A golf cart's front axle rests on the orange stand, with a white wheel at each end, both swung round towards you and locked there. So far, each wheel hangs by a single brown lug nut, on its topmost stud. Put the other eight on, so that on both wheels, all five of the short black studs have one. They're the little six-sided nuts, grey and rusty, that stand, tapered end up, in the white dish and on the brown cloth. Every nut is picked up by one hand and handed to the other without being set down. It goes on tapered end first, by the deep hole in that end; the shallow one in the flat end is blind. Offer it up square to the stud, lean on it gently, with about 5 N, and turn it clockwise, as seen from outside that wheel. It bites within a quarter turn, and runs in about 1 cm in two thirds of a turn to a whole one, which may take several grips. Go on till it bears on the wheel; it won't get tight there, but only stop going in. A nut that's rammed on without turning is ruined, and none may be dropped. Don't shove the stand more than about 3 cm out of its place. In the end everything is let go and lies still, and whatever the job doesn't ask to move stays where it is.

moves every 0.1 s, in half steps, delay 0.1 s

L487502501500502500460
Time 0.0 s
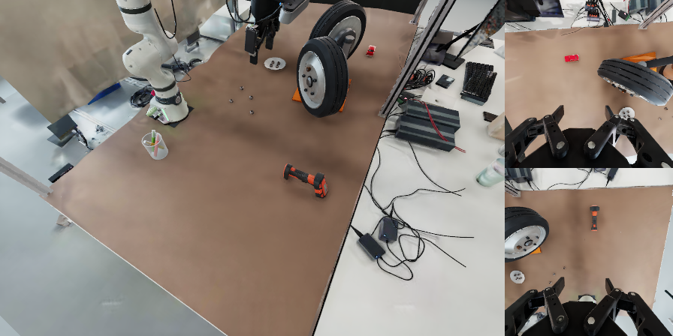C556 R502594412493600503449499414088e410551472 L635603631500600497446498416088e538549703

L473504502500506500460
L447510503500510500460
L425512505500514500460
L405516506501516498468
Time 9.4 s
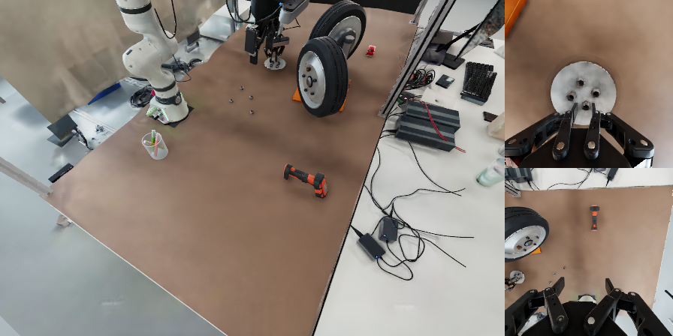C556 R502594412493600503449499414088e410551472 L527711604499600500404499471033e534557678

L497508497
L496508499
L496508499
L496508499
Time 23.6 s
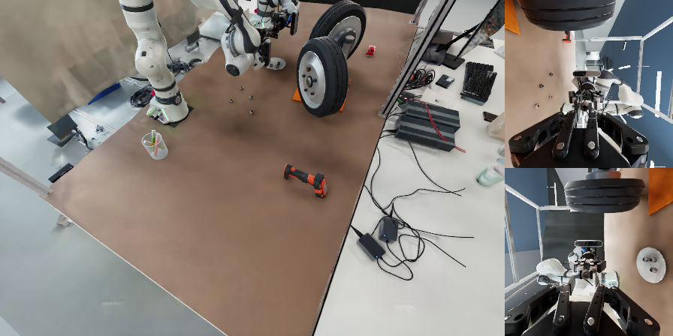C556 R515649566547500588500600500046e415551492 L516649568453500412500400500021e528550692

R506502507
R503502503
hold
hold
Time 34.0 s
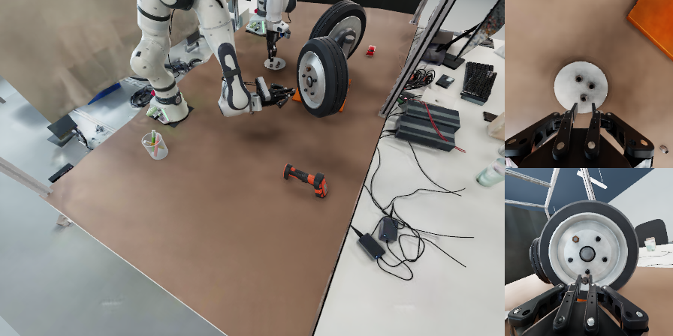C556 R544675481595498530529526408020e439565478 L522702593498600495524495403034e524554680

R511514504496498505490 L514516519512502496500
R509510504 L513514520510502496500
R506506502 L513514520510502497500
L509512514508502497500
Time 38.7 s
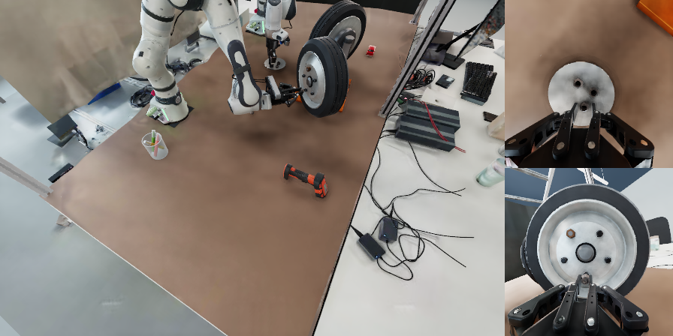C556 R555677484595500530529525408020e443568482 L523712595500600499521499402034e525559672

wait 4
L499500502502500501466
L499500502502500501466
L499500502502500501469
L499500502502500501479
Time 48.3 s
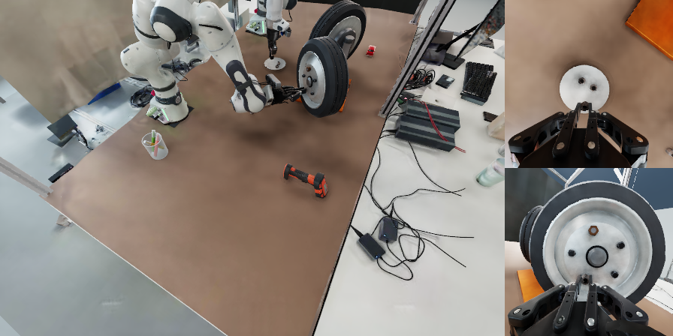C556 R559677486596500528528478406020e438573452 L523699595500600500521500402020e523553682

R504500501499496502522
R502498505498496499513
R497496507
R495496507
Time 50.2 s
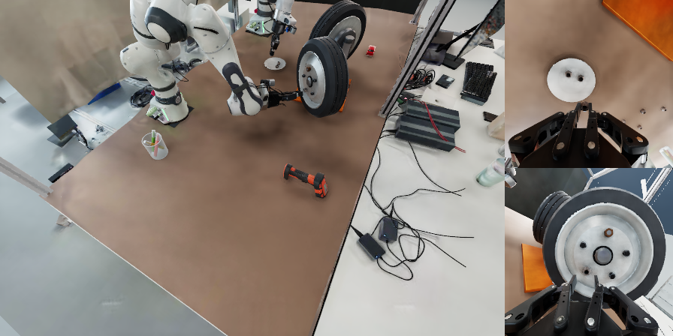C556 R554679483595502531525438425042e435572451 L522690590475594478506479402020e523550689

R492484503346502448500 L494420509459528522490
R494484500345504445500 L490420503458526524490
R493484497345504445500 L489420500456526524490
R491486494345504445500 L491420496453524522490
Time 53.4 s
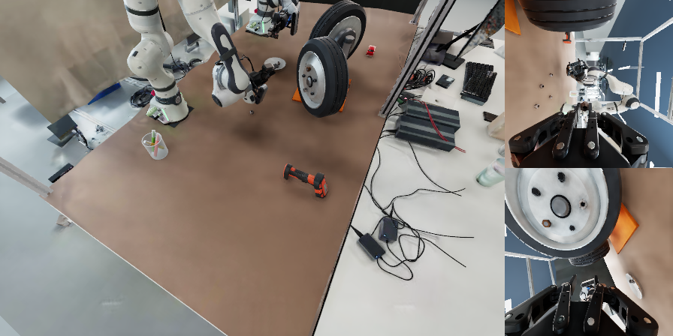C556 R523663513575500566477594526042e422554478 L516649568453500412501400500020e528550691

R461472571486486486500 L497496501
R464474574486486486500
R462474586484484487500
R468480569487486490500
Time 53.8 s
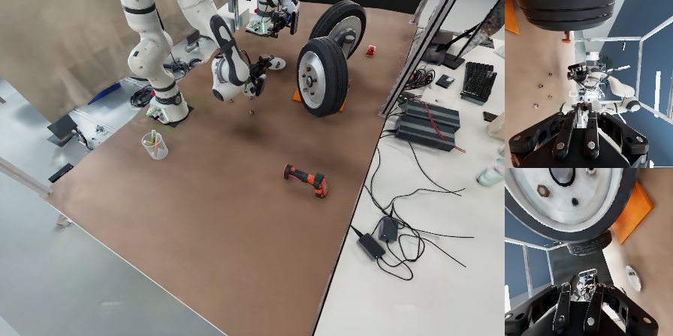C556 R519659524569499572481596520042e418552481 L516648568453500412500400500020e527550692

R471478573485486488500
R475476574486486486500
R475476585485484483500
R479484569488488487500
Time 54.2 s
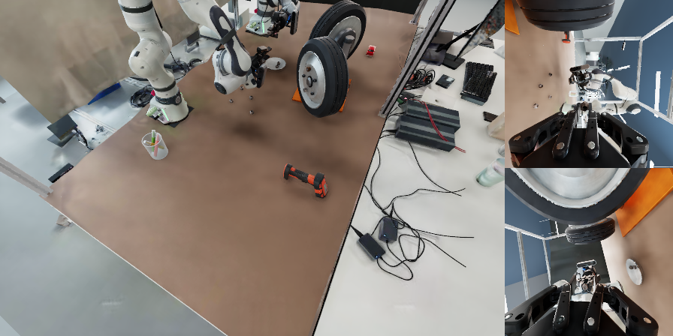C556 R515655535562499578485598513042e415551484 L516648568453500412500400500020e527550692

R487484572488488487500
R494482575487486484500
R500480586485484483500
R504486566488490487500
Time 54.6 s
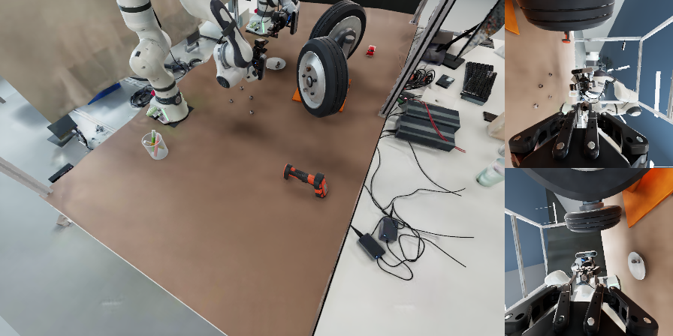C556 R512652546555499583491599507042e412550487 L516648568453500412500400500020e527550692

R509488564490490487500
R512492556492492488500
R515496553492492488500
R516500547494494489500
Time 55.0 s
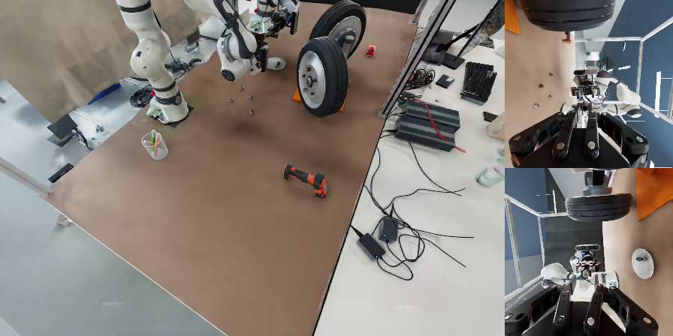C556 R513649556549500587496600502042e412550489 L516649568453500412500400500020e527550692

R515504543497496492500
R518510537
R518514531
R521514528
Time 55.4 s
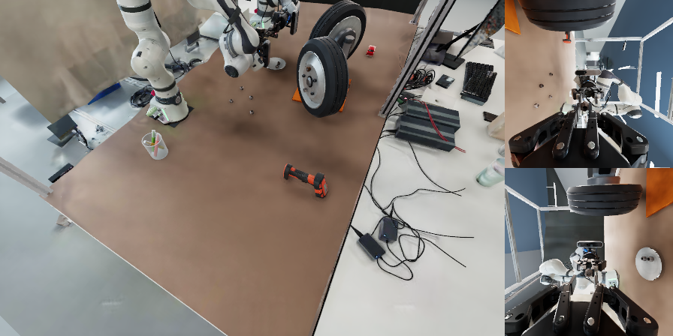C556 R513647561546500589499600501042e412550490 L516649568453500412500400500020e527550692

R522512526
R522512521
R522512521
R522512521
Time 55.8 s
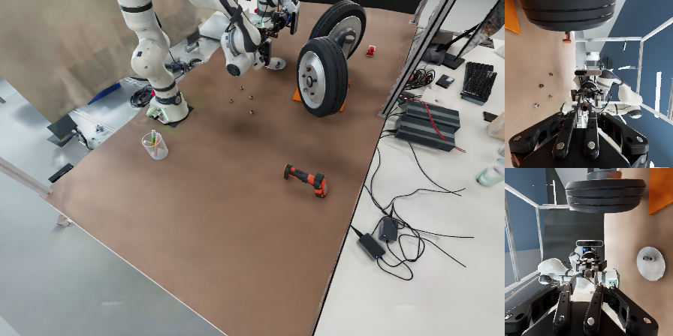C556 R514647564545500589499600500042e414551490 L516649568453500412500400500020e527550692

R520512519
R518512516
R515512510
R514512508
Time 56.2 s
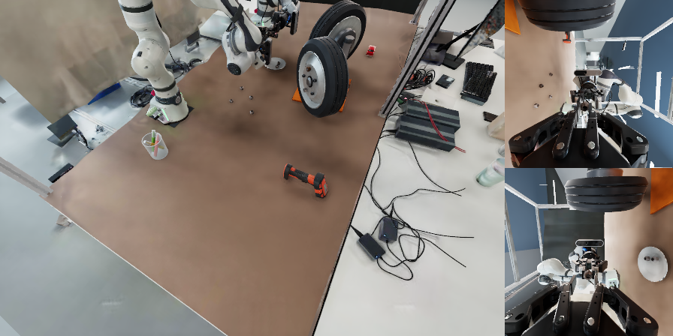C556 R515647566545500589499600500042e414551491 L516649568453500412500400500020e527550692

R515512506499506497500
R515512506499506497500
R512512507
R509508504
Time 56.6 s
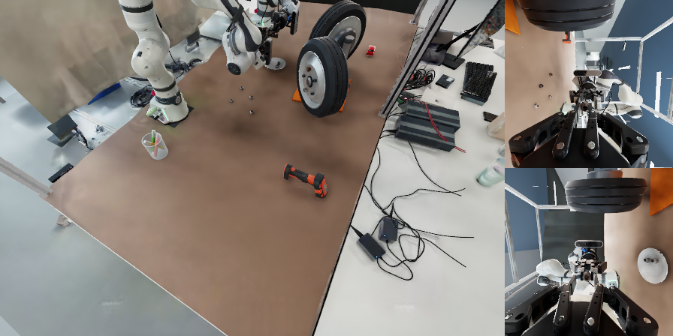C556 R516648566547500588500600500042e415551491 L516649568453500412500400500020e527550692

R506504500
R504500495
R502498494
R500498494
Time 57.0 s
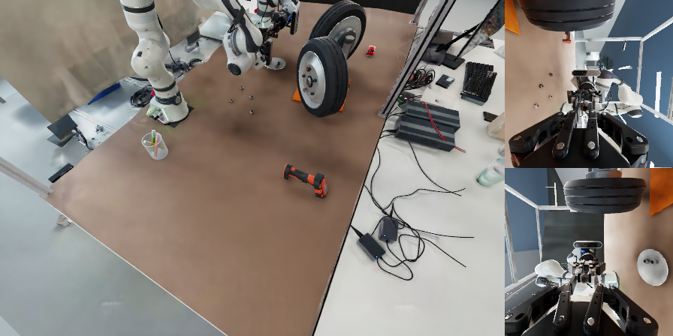C556 R517649567547500588500600500042e417552491 L516649568453500412500400500020e527550692

R499498497
hold
R496498500
R496498500
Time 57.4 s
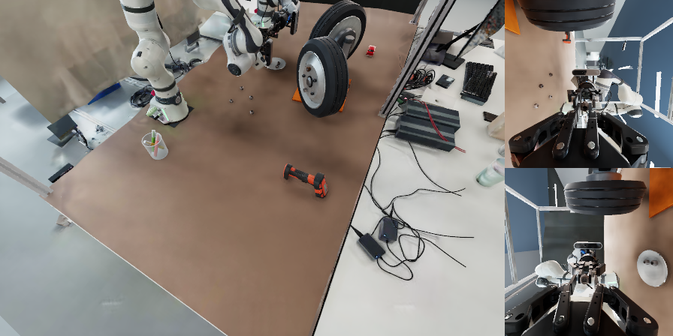C556 R517649567548500588500600500042e417552491 L516649568453500412500400500020e527550692

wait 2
R496498500500500500481
R496496500500500500481
R498496506500500500485
R503496510500500500495
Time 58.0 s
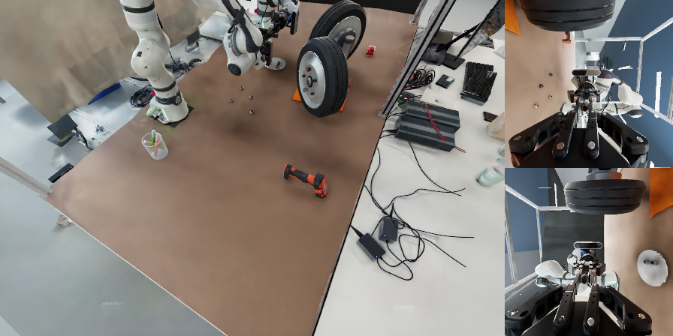C556 R517649567548500588500600500025e417552491 L516649568453500412500400499020e527550692

R503498510
R503498508
R505498504
R506498502
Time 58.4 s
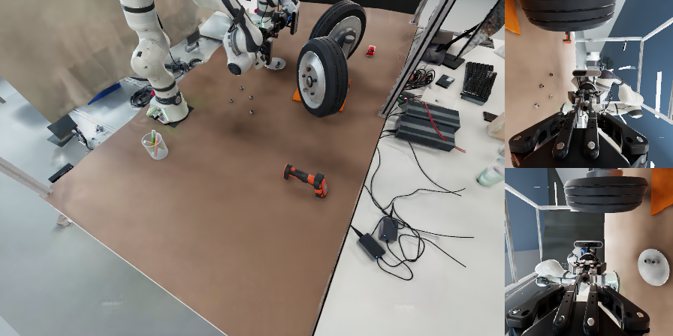C556 R516648568547500588500600500023e417552491 L516649568453500412500400499020e527550692

R504498500499500502477
R503498499499500502477
R503500499499500502480
R503500499499500502480
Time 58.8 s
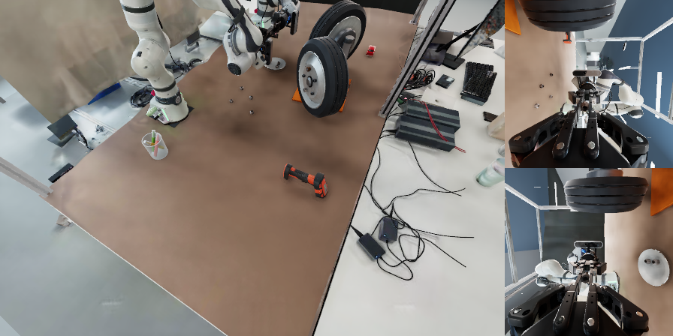C556 R516648568547500588500600500020e417552491 L516649568453501412500400499020e527550692

R503500499499500502480
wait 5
L498500499498500499519
L498500499498500499519
L497500501498500499519
L500502500500500500512
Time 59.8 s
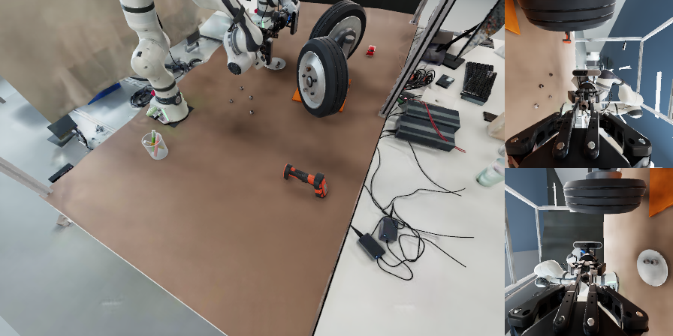C556 R517649567548501588500600499020e417552491 L516648568453500412500400500032e527550692

R497496503 L504504501
R495498502 L506504502
R495498502 L506504502
R495498502 L506504502
R495498502 L506504502
R495498502 L506504502
R495498502 L506504502
R495498502 L504504501
R490498487 L507504509
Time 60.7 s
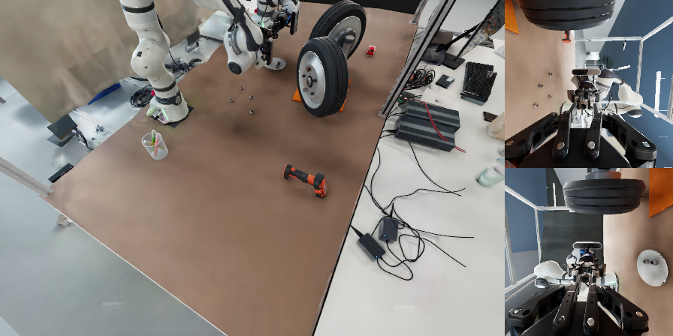C556 R517649567548501588499600499020e417552491 L516648568453500412500400500040e527550692

R487500473 L509504514
R483502446497506490490 L514506529509504493494
R480504421494512483490 L518506542518508488494
R481508400487518473490 L521506551526512482500
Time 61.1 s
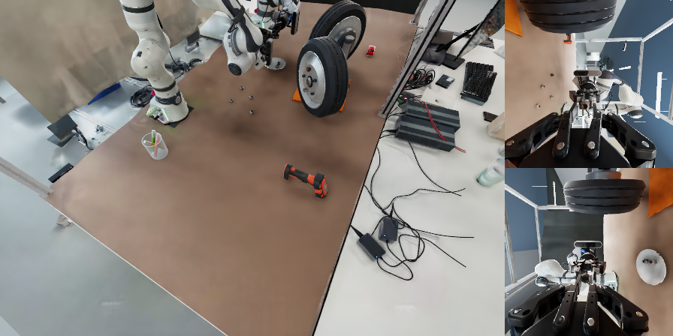C556 R516649565547501588501600499020e416551490 L517650569453502412499400498036e527550693

R483510390484520470490 L523502556531514480500
R487508398483520472490 L520498557530514479500
R490508399483518472490 L518504557529514481500
R495510399481518471490 L518512557527514481500
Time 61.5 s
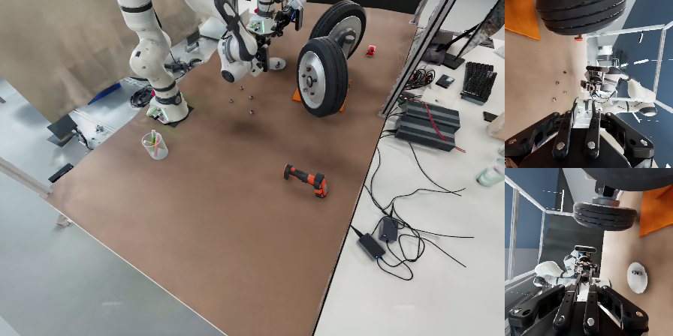C556 R516651551555501583512599491020e414550488 L521652575448518417490402485033e525548699

R498512396481518471490 L520520557527514481500
R499510416485514477490 L517516545521510485500
R503512417484514476490 L514522540522510483500
R508514415482514476490 L513530537523510481500
